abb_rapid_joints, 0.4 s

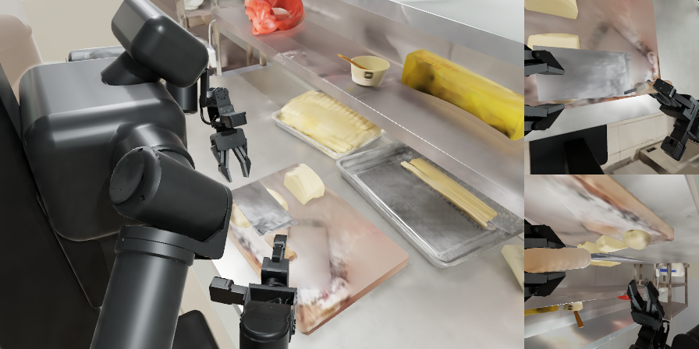R joints 43 -43 4 -125 76 -23 -17, 247 -106 136, 61 79 -11, 3 12 99, 29. L joints 0 56 -20 -154 -9 61 -75, 248 129 177, -1 -53 -85, -100 4 -1, 41. Camera -68 -596 818, 37 68 -63, 88 -47 0
T_ROB_R: MoveAbsJ [42.6,-42.6,4.0,-125.1,75.7,-23.1,-16.5], vmax, fine, tool0;
T_ROB_R: g_MoveTo 29.4;
T_ROB_L: MoveAbsJ [0.0,55.9,-20.2,-154.0,-8.8,60.8,-74.6], vmax, fine, tool0;
T_ROB_L: g_MoveTo 40.6;

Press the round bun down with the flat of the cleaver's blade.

T_ROB_R: MoveAbsJ [41.0,-40.3,8.8,-126.9,78.6,-22.4,-14.1], vmax, fine, tool0;
T_ROB_R: g_MoveTo 0.0;
T_ROB_L: MoveAbsJ [0.4,55.2,-20.1,-153.9,-10.3,60.6,-75.9], vmax, fine, tool0;
T_ROB_L: g_MoveTo 40.0;
